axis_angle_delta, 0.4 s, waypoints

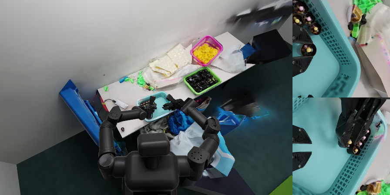R 585 -142 71, 28 55 -79, 90 -44 1, 17. L 609 -36 75, 69 -20 -69, -27 -96 0, 26. Camera -103 25 1388, 51 0 -86, 1 -100 0

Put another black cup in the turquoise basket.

right position: 0.0 0.0 0.0; rotation: -0.65 -0.39 -0.65 0.1; gripper: 1.6
left position: 0.0 0.1 -3.2; rotation: -0.76 -0.54 0.37 0.3; gripper: 1.9
